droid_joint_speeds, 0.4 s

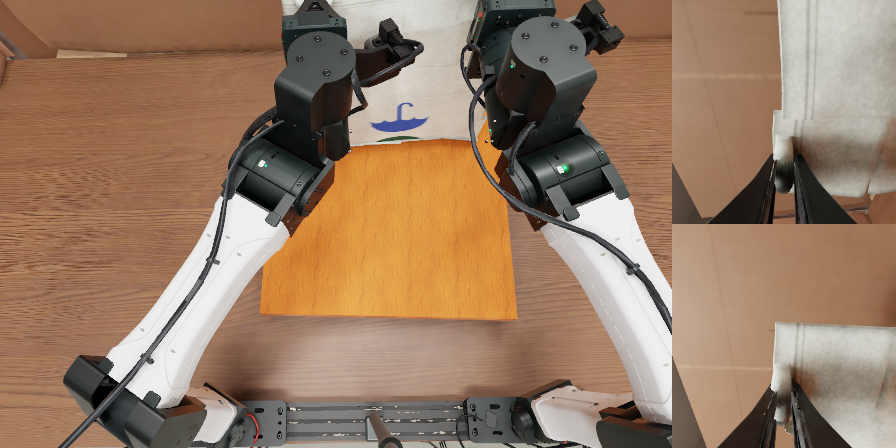R joints 22 87 91 -8 22 92, 466 -135 472, 100 -1 -2, -2 0 -100, 11. L joints -33 93 95 -10 -36 87, 463 67 449, 99 4 -10, -10 2 -99, 11. Camera 45 32 888, 33 3 -94, -2 -100 -4

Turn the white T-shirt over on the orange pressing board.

[0.11, -0.36, -0.45, -0.09, 0.10, 0.08, 1.00, -0.18, -0.27, -0.30, -0.29, -0.16, -0.23, 1.00]
